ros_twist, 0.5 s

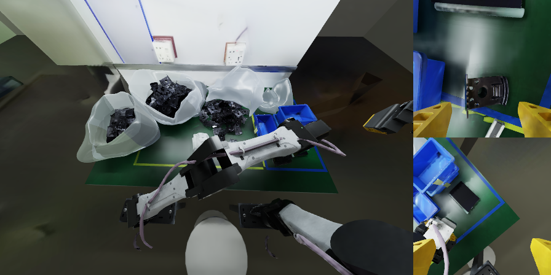R 181 -434 301, 37 -28 -89, -63 -77 -2, 94. L 249 -293 49, 25 -27 -93, -95 -25 -19, 66. Camera 43 -1 536, 48 3 -88, 4 -100 -1

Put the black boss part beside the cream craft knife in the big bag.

right_twist: {linear: {x: 0.000, y: 0.000, z: 0.000}, angular: {x: 0.00, y: 0.00, z: 0.00}}
right_gripper: {position: 0.094}
left_twist: {linear: {x: 0.007, y: -0.006, z: -0.031}, angular: {x: 0.03, y: 0.02, z: 0.00}}
left_gripper: {position: 0.066}
